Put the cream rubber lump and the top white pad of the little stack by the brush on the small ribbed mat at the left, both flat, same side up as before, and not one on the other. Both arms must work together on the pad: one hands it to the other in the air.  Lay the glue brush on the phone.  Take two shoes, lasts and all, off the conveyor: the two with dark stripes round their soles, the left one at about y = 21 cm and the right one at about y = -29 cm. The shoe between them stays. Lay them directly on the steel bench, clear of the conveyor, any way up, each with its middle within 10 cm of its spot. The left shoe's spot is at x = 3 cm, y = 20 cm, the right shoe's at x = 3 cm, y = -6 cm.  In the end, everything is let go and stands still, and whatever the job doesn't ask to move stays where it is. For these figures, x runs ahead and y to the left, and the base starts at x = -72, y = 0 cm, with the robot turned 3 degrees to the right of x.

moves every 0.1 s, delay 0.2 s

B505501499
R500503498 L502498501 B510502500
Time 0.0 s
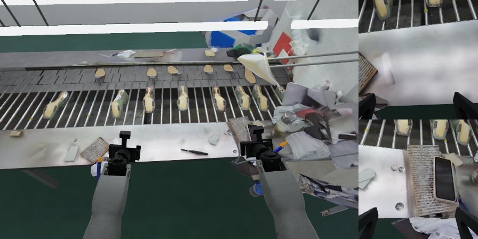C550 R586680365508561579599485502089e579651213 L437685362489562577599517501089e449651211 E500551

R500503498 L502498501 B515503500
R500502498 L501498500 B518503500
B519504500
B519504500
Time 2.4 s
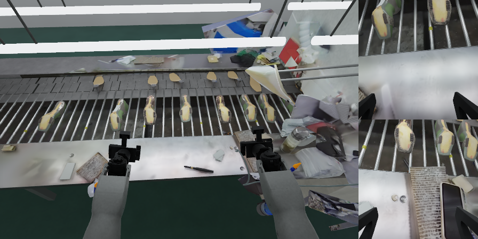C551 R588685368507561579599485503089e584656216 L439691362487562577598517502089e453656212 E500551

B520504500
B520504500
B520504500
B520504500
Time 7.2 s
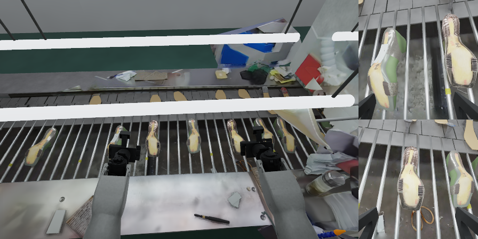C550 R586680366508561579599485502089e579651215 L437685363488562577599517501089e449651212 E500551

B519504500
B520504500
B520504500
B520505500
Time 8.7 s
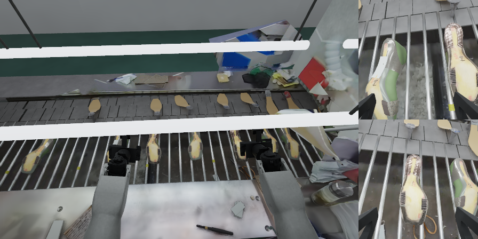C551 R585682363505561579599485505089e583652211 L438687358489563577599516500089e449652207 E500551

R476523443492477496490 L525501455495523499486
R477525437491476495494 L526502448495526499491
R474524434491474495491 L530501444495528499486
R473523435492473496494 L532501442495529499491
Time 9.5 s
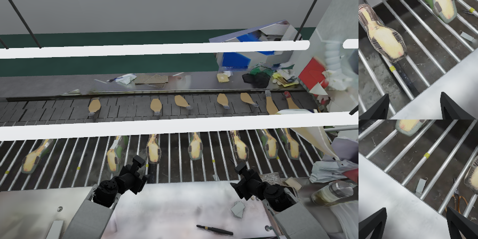C551 R562698321466576555575487565067e615640190 L463687324541570559579505439056e418641187 E500551

R473520439493474496491 L514500474497514499495
R474520440493474496494 L509499484499509500500
R477518446493476497492 L505498493500504500500
R479516453493479497495 L503498497
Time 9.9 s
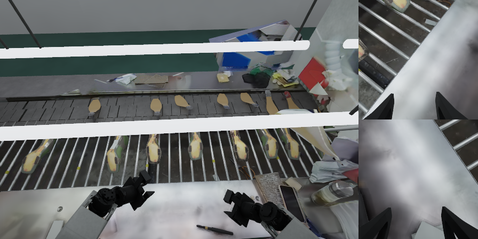C551 R550707295454583530546493589055e629632189 L470688310555572542561501420047e405633185 E500551

R488509474497486498500
R493505487499491499500
R498502496500496499500
hold
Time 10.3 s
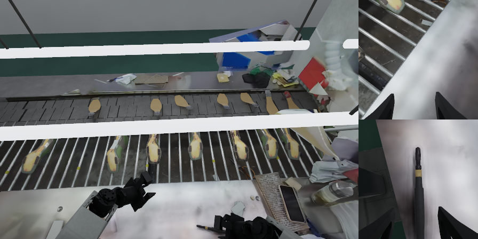C551 R542713276451586510522500598049e634629192 L471688309556572541559500419047e404633185 E500551

hold
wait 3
R499505501
R497509502
R494515503499499500492
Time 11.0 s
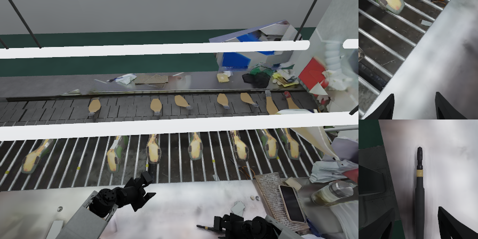C551 R542713276451587510519500598049e634629193 L472688309556571541559500419047e404633185 E500551

R491517505500498501492
R492515504
R497512504
R499509501
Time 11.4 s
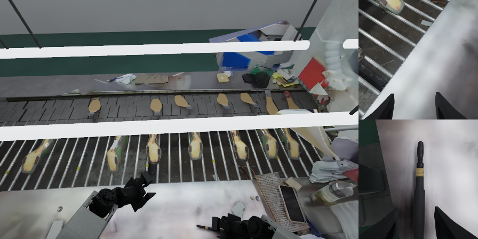C551 R541719277451587508517500598041e632631195 L472688309556571541559500419047e404633185 E500551

R498508500
R497505500
R497504501
R498502502
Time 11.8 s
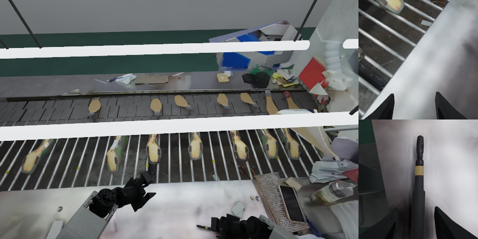C551 R541723277451587508517501599041e630633195 L472688309557571541559500419047e404633185 E500551

R498501502
R498501501500501500465
R498501501500501500465
R499500503501501500478
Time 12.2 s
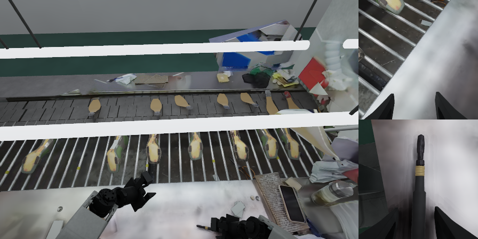C551 R540724276451587507517502599035e630633195 L472688309557571541559500419047e404633185 E500551

R500500503501500500492
R500501503501501499492
R501501503501501499492
R500500503
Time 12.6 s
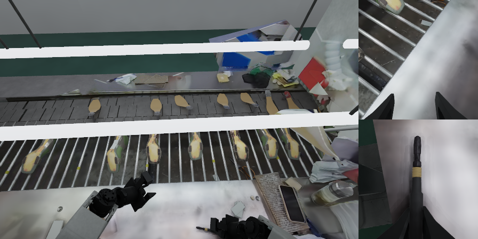C551 R540724276451587507517502599014e630633195 L472688309557571541559500419047e404633186 E500551

R500500503
R500494503 L507501499500501500500
R500487503 L514502498500502500500
R502470501 L533505497500505500500
R502454498499501501490 L545506498500507501500
R521455504500507501490 L561508497500509501500
R535465504499512500490 L566508498500509501500
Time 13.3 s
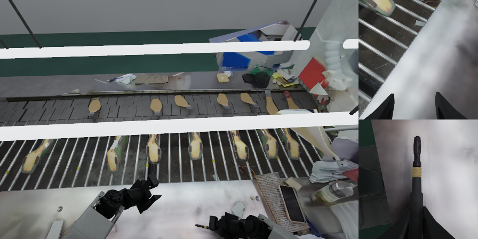C551 R539716278451587509518500598014e631632194 L481689307558572538554500416047e406635188 E500551

R552485502498518499490 L567509499500509501500
R561498502498522500490 L568508499500509500500
R567504504498525500490 L568508499500510501500
R568506503497527501490 L568509499500510501500
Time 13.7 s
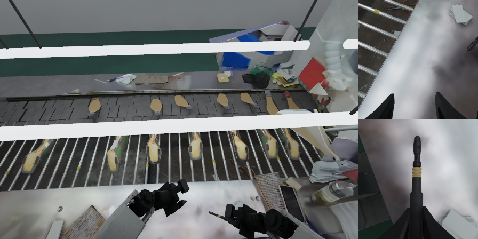C551 R554704285454586520538498593014e638625188 L508693303562573528541500409047e416642197 E500551

R568508504497527501490 L569509502500509501500
R561509503497526502490 L569510504500509500500
R560508505498525502490 L567513505500508500500
R560507506498525502490 L565514507500507500500
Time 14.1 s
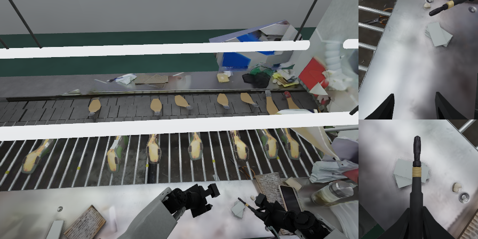C551 R584705292465587536569498572014e637621176 L535698301564574518528500404047e430648208 E500551

R563505509499526501490 L559515509500506501500
R563505511499526501490 L556515510500506500500
R554505510499523502490 L554516512501505500500
R547504511499520502490 L553518513501504500500
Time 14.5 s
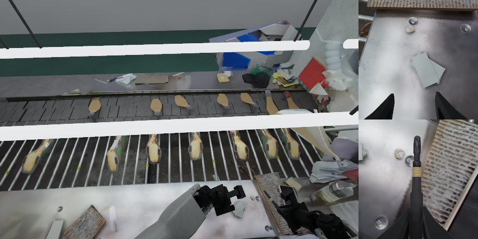C551 R610708296480587545590499543014e629624169 L559705302566575511517499402047e447651220 E500551

R531501509500514502490 L552518512500504500500
R518499507501509502490 L550517513500504500500
R505500502500504502490e502500502 L536512512
Re506496501 L524507510
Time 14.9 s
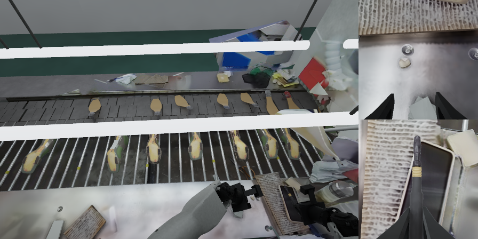C551 R628709300491587548598499520014e622630170 L579713306566575506510499401047e464651229 E500551

R500498500 L512501505
R500497500 L502504502
R499498500 L496505501
R499498500 L496505501
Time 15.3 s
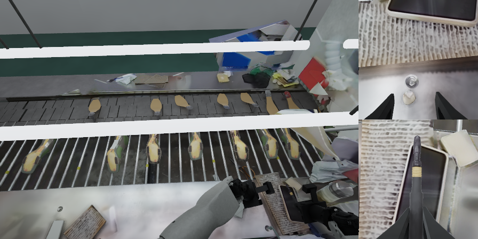C551 R629709301492587549599500516014e622630171 L590713309568573506509500400047e474650234 E500551

L497503501
L498503501
L498503501
L499502501
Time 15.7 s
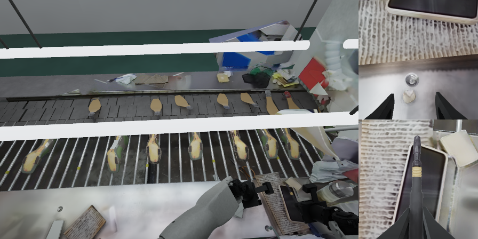C551 R629709301492587549599500516014e622630171 L589714309567574506509500400047e474650234 E500551

L500500500
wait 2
R500505500 L503504503500501500500
R501509500 L506509506
R501513500 L506514506
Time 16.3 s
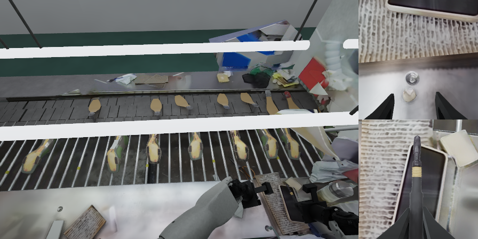C551 R629709301492587549599500516014e622630171 L589715309567574506509500400047e474649235 E500551

R501514502501501500490 L506513507
R501513503 L507508503e505496510
R501512503 L505508501e502497510
R499508501 L502506501
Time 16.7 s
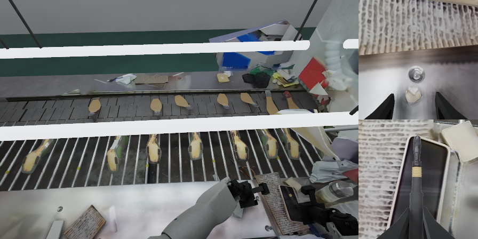C551 R630713300492587548599500516014e622630172 L589722311566575506509500400047e476649237 E500551

R499503501e504498501 L500506502
R500500501501500499522e505497500 L500503501
R499500500500500500522
R502499501500500499518 L499502500
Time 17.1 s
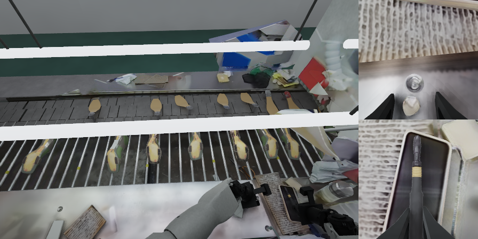C551 R629717300492587549599501515016e622631173 L591723310567574505508500400047e478648239 E500551

L499502500
L499502500
hold
L499502500
